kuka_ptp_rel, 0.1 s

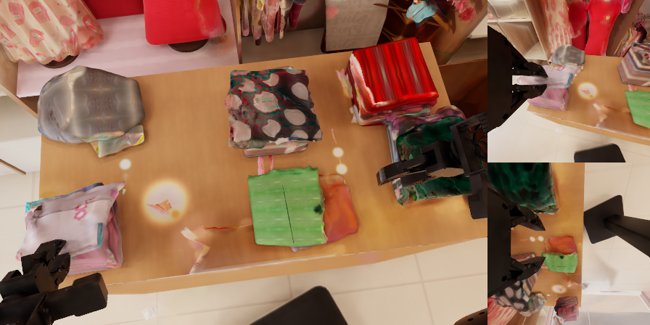R joints -18 -109 38 -106 29 -54 12, 302 -369 167, 17 45 -87, 33 81 49, 69. L joints 67 91 71 -139 1 37 -52, 465 302 257, 57 -13 -81, -80 17 -58, 18. Camera 232 10 1004, 29 -12 -95, -46 -89 -2

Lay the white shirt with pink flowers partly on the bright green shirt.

R: GRIP(70.0)
L: PTP_REL {A1 0.35, A2 4.99, A3 0.63, A4 -3.75, A5 3.02, A6 8.30, A7 2.13}
L: GRIP(0.0)
